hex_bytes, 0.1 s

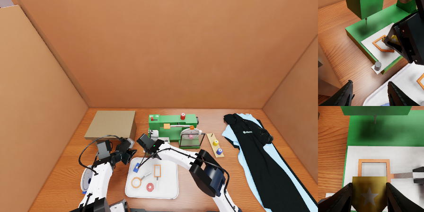R -58 766 409, -3 77 63, 100 2 3, 39. L -181 713 348, 53 57 63, 77 0 -64, 42. Camera 863, -2 71 70, 100 3 0

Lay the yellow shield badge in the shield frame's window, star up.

8087F182381480A7F8AFE8008008008008008008A3
